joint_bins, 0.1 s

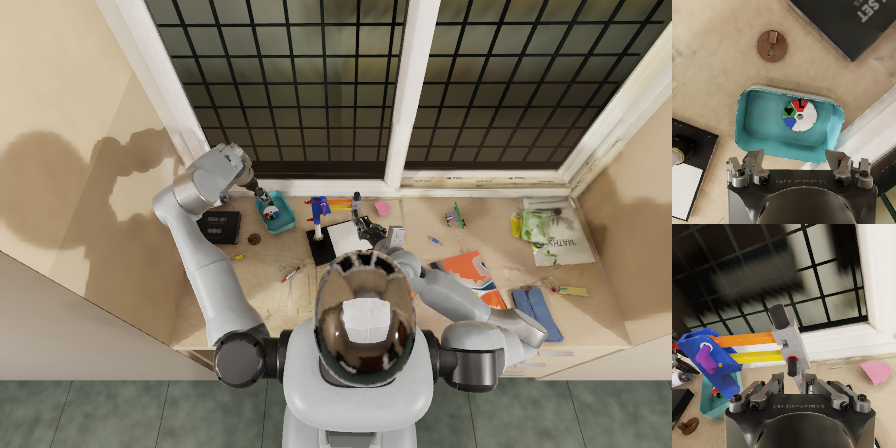R joints -46 51 -21 127 79 -18 55, 496 -31 235, 82 34 -47, 18 -92 -35, 21. L joints 137 63 -42 -60 78 -17 -40, 645 312 141, 19 -22 -96, 76 65 0, 74. Camera -151 26 1309, 50 2 -86, 0 -100 -2

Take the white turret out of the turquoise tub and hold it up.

128 128 128 128 128 128 128 51 131 129 128 131 128 128 128 187
